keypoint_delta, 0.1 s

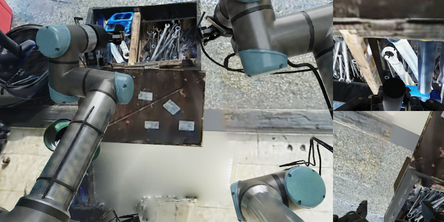R 67 648 466, -10 94 32, -95 0 -30, 88. L -260 737 564, 24 77 59, -97 19 15, 34. Camera 1064, -12 93 36, 99 13 0

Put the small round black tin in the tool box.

R500500500500500500500500500 L500521499533493495468506505
